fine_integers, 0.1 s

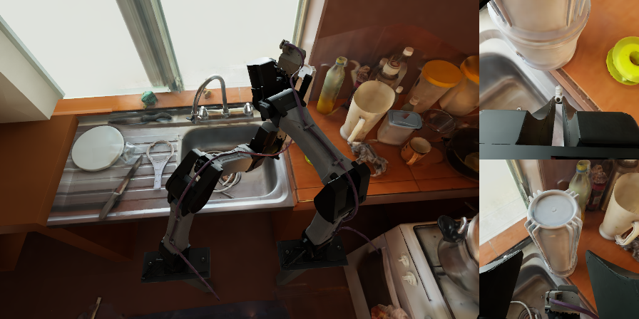R 430 -181 524, 75 -62 -23, -64 -77 -3, 85. L 385 -169 250, 60 -61 -51, -68 -73 8, 9. Camera -162 12 1085, 52 -2 -86, -8 -100 -2
43038,-18102,52407,20560,-7747,16410,8469,38451,-16935,24954,22662,-8328,12395,858

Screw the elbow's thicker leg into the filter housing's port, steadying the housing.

43990,-18711,50572,20807,-7286,16047,8507,38450,-16933,24951,22657,-8341,12398,0
